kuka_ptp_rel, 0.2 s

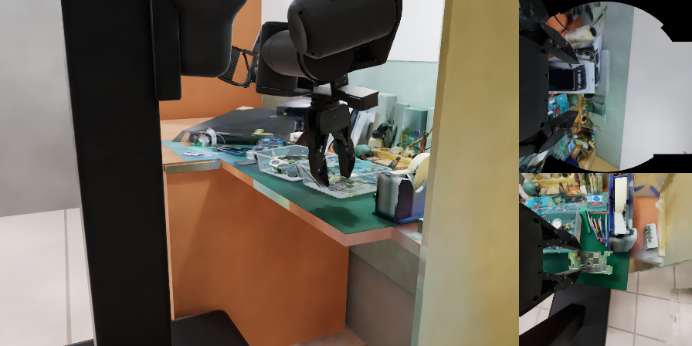R joints -8 -63 74 -152 -114 -76 -71, 198 -209 63, 21 5 -98, -97 -13 -22, 51. L joints 47 24 11 -147 30 24 2, 368 222 205, 92 -24 -31, -21 -97 11, 108. Camera -297 -996 322, 37 89 -26, 92 -39 0

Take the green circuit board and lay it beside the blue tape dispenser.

R: PTP_REL {A1 6.76, A2 -2.98, A3 7.49, A4 -3.11, A5 11.81, A6 1.31, A7 14.60}
R: GRIP(40.1)
L: PTP_REL {A1 -1.20, A2 2.55, A3 5.23, A4 0.15, A5 12.07, A6 6.44, A7 -6.82}
L: GRIP(99.6)
